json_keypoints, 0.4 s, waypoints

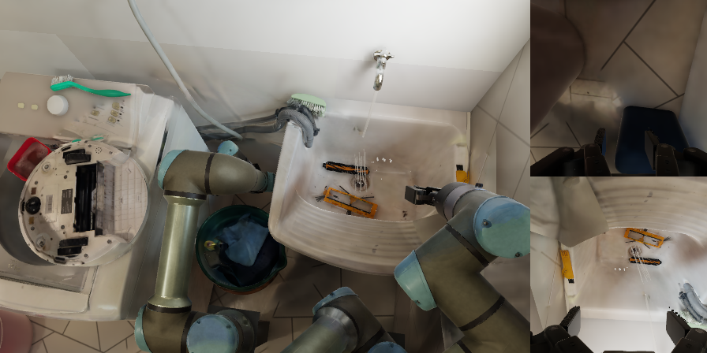R 370 -260 1148, 47 1 -88, -1 100 1, 88. L 603 251 371, -11 -33 -94, 99 0 -12, 44. Camera 80 -21 1929, 34 15 -93, 14 -98 -11
{"right": {"points": [313.8, -261.6, 1253.9, 370.5, -313.9, 1147.5, 369.2, -206.4, 1148.2]}, "left": {"points": [616.4, 289.7, 484.0, 634.6, 250.6, 367.6, 571.2, 250.7, 375.1]}}

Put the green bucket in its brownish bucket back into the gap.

{"left": {"points": [560.4, 312.3, 643.6, 585.3, 274.9, 527.8, 521.1, 276.4, 531.3]}}
